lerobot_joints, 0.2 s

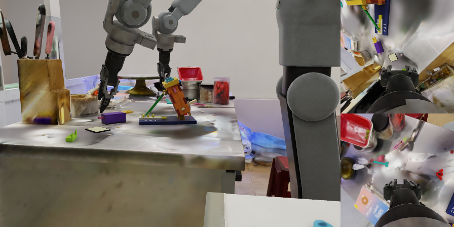R joints -131 -67 54 85 -53 46 -13, 537 -326 93, 9 -25 -96, -49 83 -26, 27. L joints 129 60 -42 -88 -8 -11 4, 611 235 99, 41 -27 -87, -40 80 -44, 63. Camera 256 1110 236, 17 -97 -18, -99 -17 0
{"right_j1.pos": -130.8, "right_j2.pos": -66.5, "right_j3.pos": 54.0, "right_j4.pos": 85.3, "right_j5.pos": -52.8, "right_j6.pos": 46.4, "right_j7.pos": -13.0, "right_grip.pos": 27, "left_j1.pos": 128.9, "left_j2.pos": 60.4, "left_j3.pos": -42.1, "left_j4.pos": -87.5, "left_j5.pos": -7.9, "left_j6.pos": -11.1, "left_j7.pos": 3.7, "left_grip.pos": 62}

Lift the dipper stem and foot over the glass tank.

{"right_j1.pos": -129.4, "right_j2.pos": -68.1, "right_j3.pos": 49.0, "right_j4.pos": 86.2, "right_j5.pos": -64.3, "right_j6.pos": 44.8, "right_j7.pos": -4.7, "right_grip.pos": 28, "left_j1.pos": 131.0, "left_j2.pos": 65.5, "left_j3.pos": -41.1, "left_j4.pos": -81.8, "left_j5.pos": -5.1, "left_j6.pos": -13.4, "left_j7.pos": 7.3, "left_grip.pos": 63}
